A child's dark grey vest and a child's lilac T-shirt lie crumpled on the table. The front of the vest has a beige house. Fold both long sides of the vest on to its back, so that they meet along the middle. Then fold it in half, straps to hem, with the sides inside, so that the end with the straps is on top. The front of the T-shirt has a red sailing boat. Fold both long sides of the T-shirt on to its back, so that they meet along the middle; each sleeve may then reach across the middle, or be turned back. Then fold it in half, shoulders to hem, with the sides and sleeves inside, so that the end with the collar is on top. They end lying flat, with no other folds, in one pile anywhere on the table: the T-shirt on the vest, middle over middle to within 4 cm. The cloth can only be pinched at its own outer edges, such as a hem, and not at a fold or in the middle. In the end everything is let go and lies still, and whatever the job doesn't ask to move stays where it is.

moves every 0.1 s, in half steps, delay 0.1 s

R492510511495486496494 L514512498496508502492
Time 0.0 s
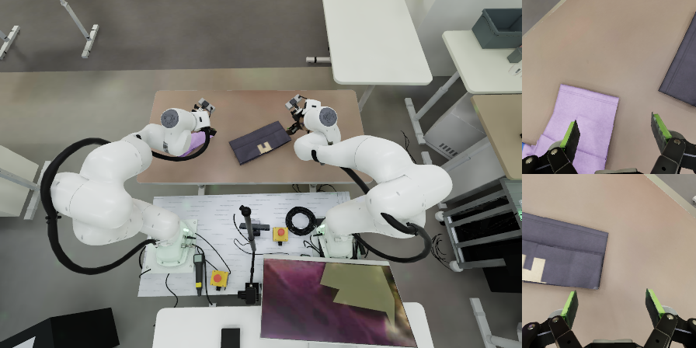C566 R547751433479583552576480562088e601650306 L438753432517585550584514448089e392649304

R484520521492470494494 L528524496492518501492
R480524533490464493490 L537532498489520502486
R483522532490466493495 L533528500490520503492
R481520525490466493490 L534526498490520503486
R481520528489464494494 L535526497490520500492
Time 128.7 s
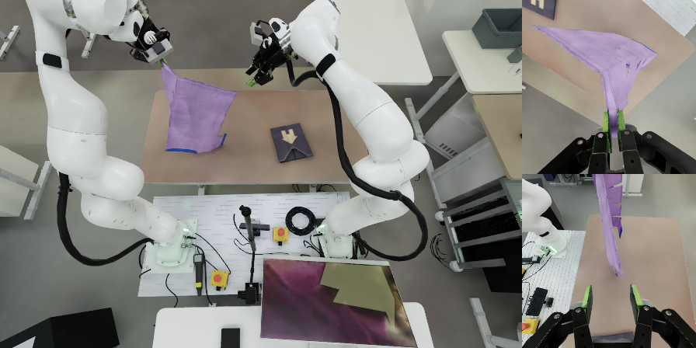C566 R492670426427567486482501598052e591652328 L424645419504599517425514436012e396650321

R474516521498474506494
R469522514498480506494
R462532501500490503493
R462534491
R464530485501502498495
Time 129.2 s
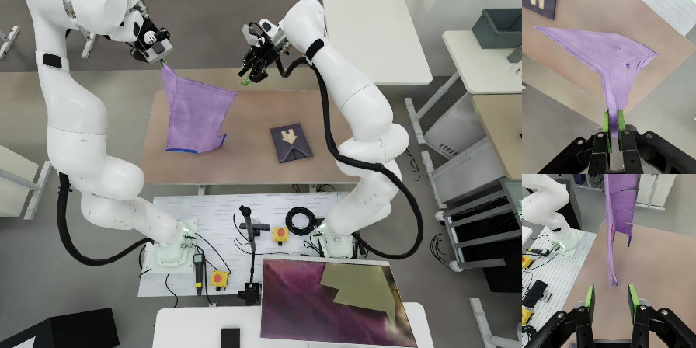C566 R485675429427564474467501594045e587656342 L424645419504599517425514436012e396650321

R468528486
R476524492
R488512496
R490510497
R490510497
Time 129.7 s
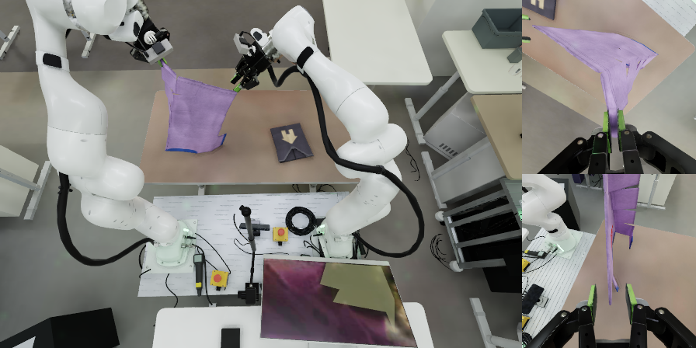C566 R478681427427564474467501595041e585656341 L424645419504599517425514436012e396650321

R486514495
R486512495
R490510497
R490510497
R490512497
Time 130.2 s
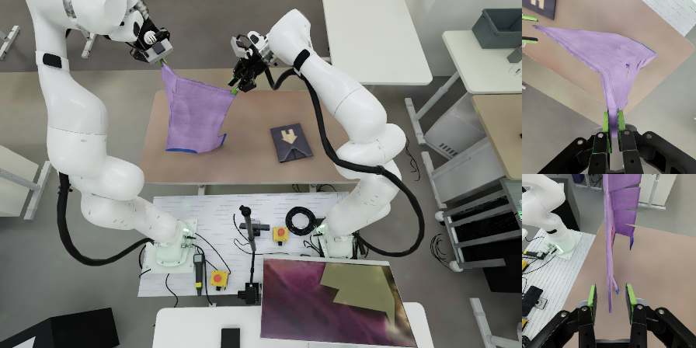C566 R475683426427564474467501595041e585656341 L424645419504599517425514436012e396650321

R492508497502500501460
R496504499502500501460
R500502500500500500461
R501500498500500500471
R501500498500500500481
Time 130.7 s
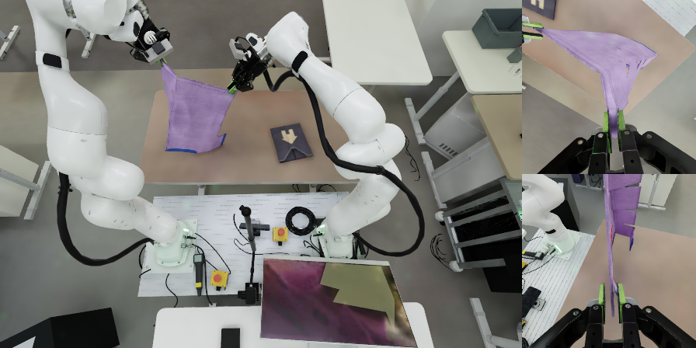C566 R474684426427564474467500594015e584656341 L424645419504599517425514436012e396650321

R501500498500500500488
R501500498500500500488
R510484477500504493488 L491504486498492499490
R520466455501508486490 L485508471497484498490
R526452439502512481490 L480512460494480498490
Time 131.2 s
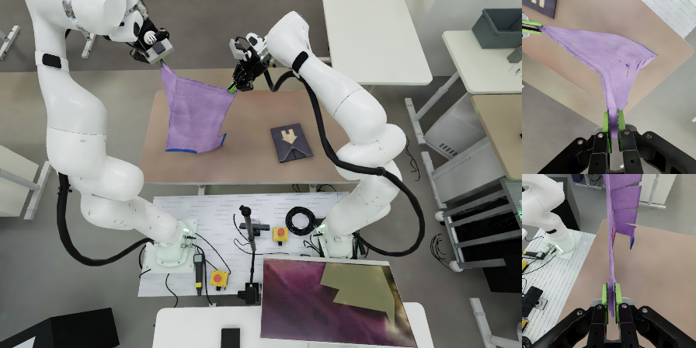C566 R475683423429566475469501595011e585655339 L423645418505599516428514433012e395650320

R515474464501508488490 L488508473497488500490
R512482471498506489490 L491514478497488500490
R512476464498508486490 L488518473496482499490
R518452443502510481490 L483518462496478499490
R513468460501506488490 L491510476497488500490
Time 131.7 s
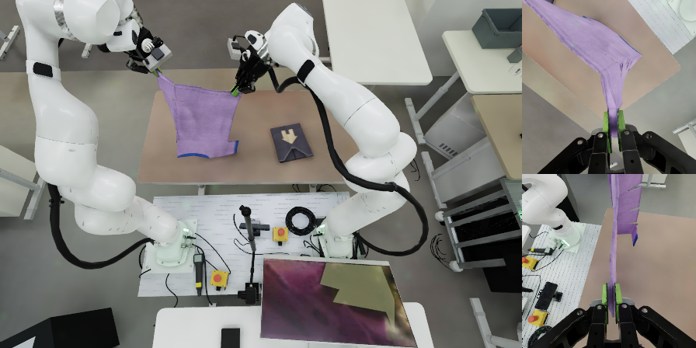C566 R480671409437576482478505597011e589652328 L419648409504599512441512420012e391649312

R509480469501506488490 L497516478497488500490
R508476466500510487490 L492524474494482501490
R511452443503512482490 L489528462494480501490
R510466460503506490490 L494516475497488500490
R506482469501508488490 L499516474497486500490
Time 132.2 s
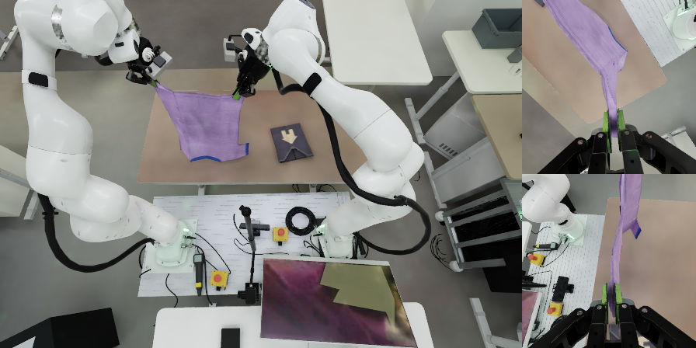C566 R483664399444582487484505599011e591650321 L418652403503600509451509414012e389649305

R503484462501512486490 L500520467497478500490
R504468435505514481490 L501524446494474501490
R506470432506516479490 L502522441494474501490
R503490470502510487490 L503514467497486500490
R498498473501508488490 L504512468497486500490
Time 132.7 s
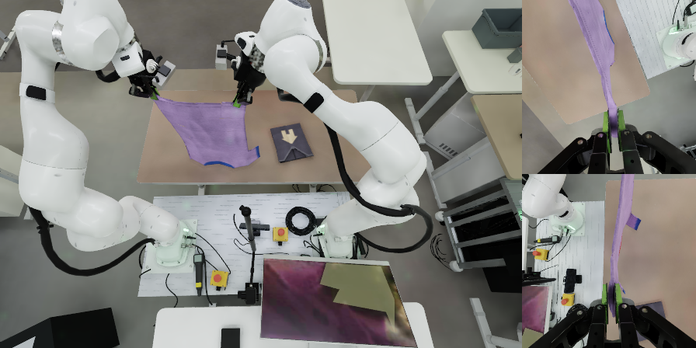C566 R484659386455589494495504600011e592650316 L418656393502600505468506405012e386651297

R502500471501510488490 L502510461494480501490
R500496457505512486490 L504510452494482501490
R501494476503508492490 L501504476499490502490
R502500487502506494490 L500506480499492502490
R501504488500506493490 L501506478497490500490
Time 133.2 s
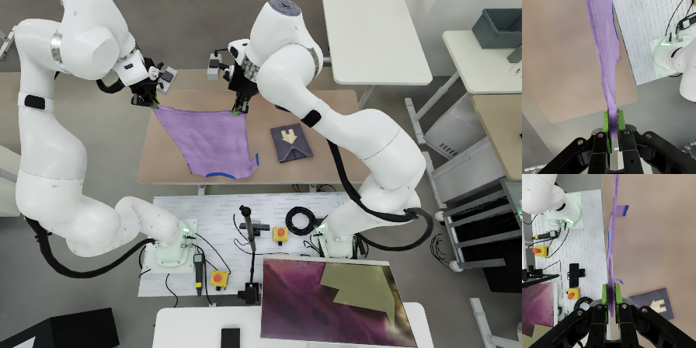C566 R484658379462593499503503600011e592650313 L418658386501600503480503402012e385652292

R500502480503506492490 L502504474497490500490
R501498483502504494490 L499504479499492502490
R503500490502504497490 L501506483499492502490
R501502488501504496490 L502506484499492502490
R500502487502504494490 L499502482499494502490
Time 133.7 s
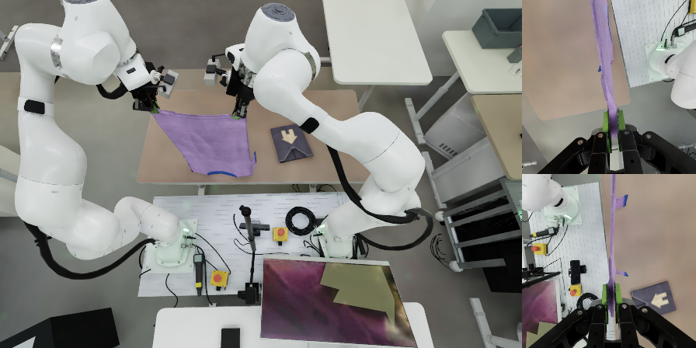C566 R485659375467594501507501600011e591650312 L419659382500600501488501401012e385652290

R500500487502504494490 L499502482499494502490
R499498494 L501504488
L501504496
hold
hold
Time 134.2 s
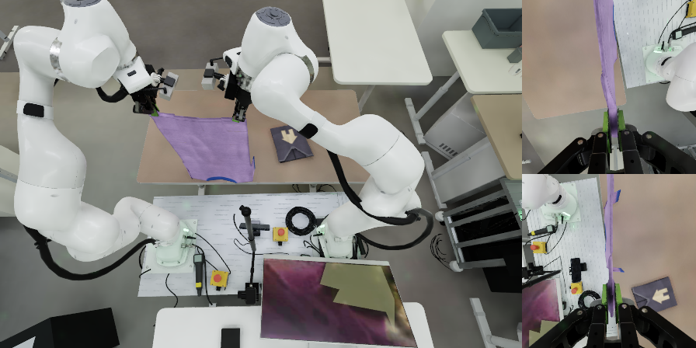C566 R485659373470595502509500600011e591650312 L419659379500600501490501400012e385653289

hold
hold
hold
hold
hold
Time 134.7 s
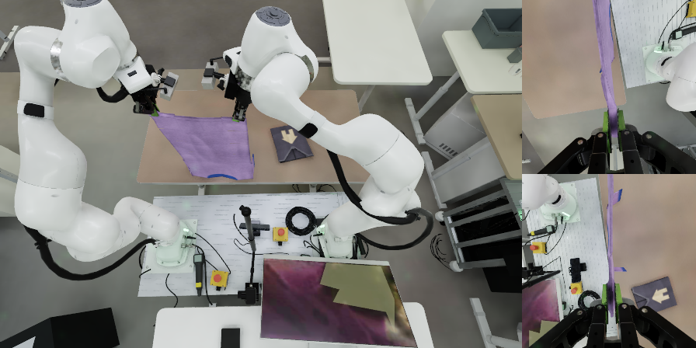C566 R485659373470595502509500600011e591650312 L419659379500600501491501400012e385653288

hold
hold
hold
hold
hold
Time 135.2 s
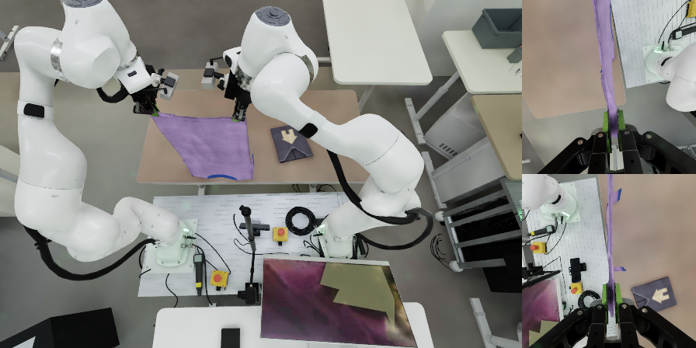C566 R485659373470595502509500600011e591650312 L419659379500600501491501400012e385653288

hold
hold
hold
hold
hold
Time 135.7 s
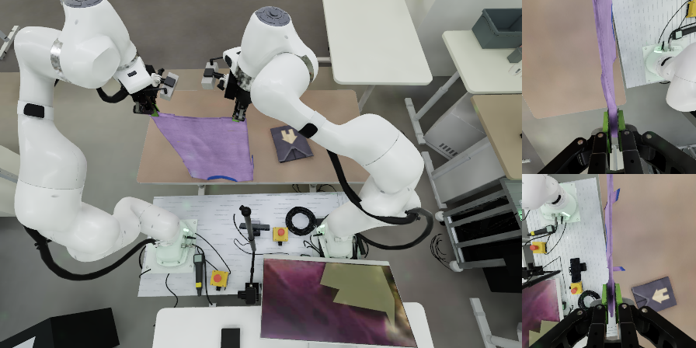C566 R485659373470595502509500600011e591650312 L419659379500600501491501400012e385653288

hold
hold
hold
hold
hold
